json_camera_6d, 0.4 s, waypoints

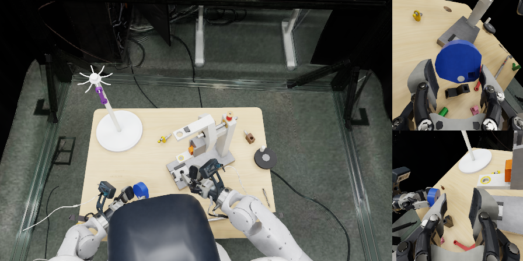R -33 150 1061, -78 -45 42, 61 -42 67, 34. L -215 236 1127, 67 -53 52, 72 28 -64, 66. Camera 1255, 2 -44 -90
{"right": {"position": [-0.033, 0.150, 1.061], "rotation": [0.128, -0.785, -0.606, 0.606, -0.422, 0.674], "gripper": 0.034}, "left": {"position": [-0.215, 0.236, 1.127], "rotation": [-0.197, -0.799, -0.568, 0.718, 0.276, -0.638], "gripper": 0.066}}

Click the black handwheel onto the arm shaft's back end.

{"right": {"position": [0.062, 0.140, 1.057], "rotation": [0.261, -0.495, -0.828, 0.718, -0.474, 0.510], "gripper": 0.035}, "left": {"position": [-0.215, 0.236, 1.127], "rotation": [-0.205, -0.805, -0.557, 0.718, 0.263, -0.644], "gripper": 0.025}}
